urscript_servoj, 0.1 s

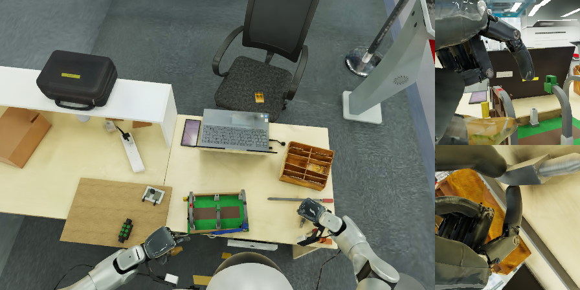R joints -50 -43 70 -56 67 -18 -21, 421 -352 13, 34 -16 -93, 43 90 0, 11, tips 29 115 122, 18 134 132, 2 107 74, -19 110 78, -39 109 74. L joints -9 52 -47 -114 -51 25 -12, 235 164 192, 29 -58 -76, -63 48 -60, 42, tips 55 -107 118, 61 -156 130, 28 -105 68, 7 -114 72, -12 -119 68. Camera 74 43 1320, 46 1 -89, 5 -100 1
servoj([-0.8667, -0.7586, 1.2281, -0.9699, 1.1641, -0.3138, -0.3605]) # right
rq_move(224) # right
set_thumb([0.029, 0.115, 0.122]) # right
set_index([0.018, 0.134, 0.132]) # right
set_middle([0.002, 0.107, 0.074]) # right
set_ring([-0.019, 0.110, 0.078]) # right
set_little([-0.039, 0.109, 0.074]) # right
servoj([-0.1506, 0.9087, -0.8149, -1.9928, -0.8923, 0.4355, -0.2069]) # left
rq_move(143) # left
set_thumb([0.055, -0.107, 0.118]) # left
set_index([0.061, -0.156, 0.130]) # left
set_middle([0.028, -0.105, 0.068]) # left
set_ring([0.007, -0.114, 0.072]) # left
set_little([-0.012, -0.119, 0.068]) # left

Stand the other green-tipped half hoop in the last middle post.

servoj([-0.8930, -0.8768, 1.2099, -1.2065, 1.1207, -0.1668, -0.3585]) # right
rq_move(255) # right
rq_move(149) # left
set_index([0.061, -0.157, 0.129]) # left
